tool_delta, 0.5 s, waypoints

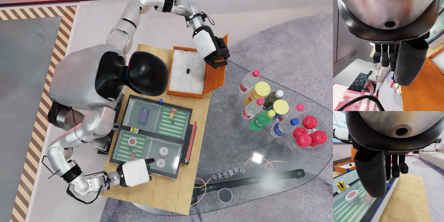R -95 1179 100, 6 97 25, 94 -13 30, 35, tips 6 87 208, -10 172 200, -14 78 131, -32 79 122, -52 87 116. L 244 1048 521, 62 79 2, 6 -7 100, 33, tips -57 -94 195, -71 -173 185, -50 -79 119, -66 -79 108, -83 -83 96. Camera 1457, 0 96 27, 100 0 0

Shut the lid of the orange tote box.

R500500500500500500502t500501500i500499500l500500500 L485499493500494501500t500499500i500501500m500500500r500500500l500500500
